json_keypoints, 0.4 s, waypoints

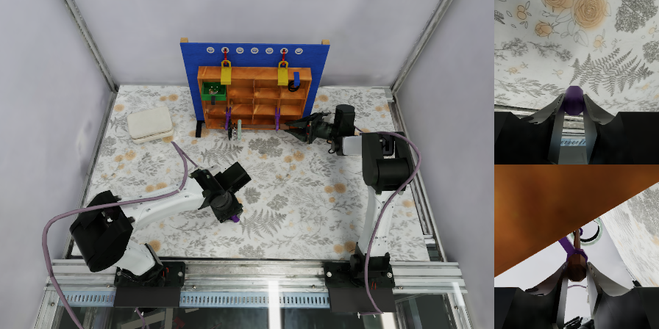R 473 -120 112, 47 85 -25, -49 1 -87, 21. L 164 65 77, 24 -13 -96, 43 -87 23, 21. Camera -176 25 981, 50 0 -87, 0 -100 0
{"right": {"points": [417.3, -222.0, 142.1, 483.3, -120.5, 129.4, 463.2, -120.0, 94.2]}, "left": {"points": [135.2, 80.8, 192.5, 172.9, 47.3, 81.7, 155.3, 82.7, 72.5]}}

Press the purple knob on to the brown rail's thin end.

{"right": {"points": [417.0, -222.1, 141.7, 480.3, -120.6, 124.1, 465.7, -120.1, 98.6]}, "left": {"points": [197.3, 70.3, 195.0, 231.4, 14.4, 93.4, 217.0, 35.9, 80.8]}}
